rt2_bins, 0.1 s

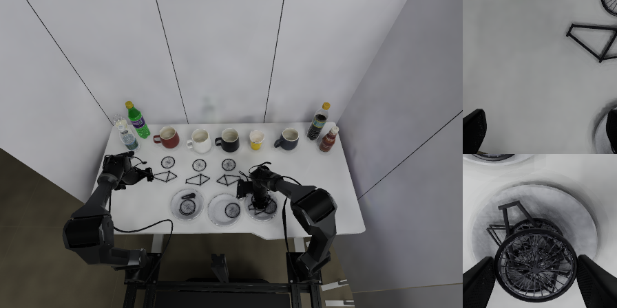R 253 -147 67, -2 -6 -100, 100 -5 -2, 67. L 293 348 145, 15 5 -99, 31 -95 0, 99. Camera -122 -43 1077, 51 1 -86, 1 -100 -1

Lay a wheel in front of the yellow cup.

0 134 128 128 129 128 116 98 128 128 128 128 128 128 1
